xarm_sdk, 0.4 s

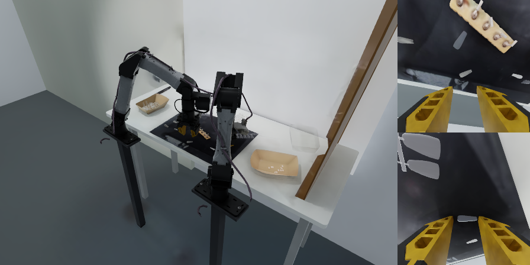R 285 -135 13, -3 -1 -100, -56 -83 2, 41. L 180 13 53, -1 1 -100, 33 -94 -1, 39. Camera -539 -682 777, 61 54 -58, 66 -75 -1
right.set_servo_cartesian([285.3, -134.6, 12.6, 178.8, 0.9, -33.8])
right.set_gripper_position(370)
left.set_servo_cartesian([180.5, 13.0, 53.1, -179.3, 0.3, 19.3])
left.set_gripper_position(353)

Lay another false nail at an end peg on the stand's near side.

right.set_servo_cartesian([282.8, -137.6, 9.6, 178.1, 1.0, -33.7])
right.set_gripper_position(376)
left.set_servo_cartesian([182.8, 11.3, 46.2, -179.4, -0.3, 41.5])
left.set_gripper_position(358)
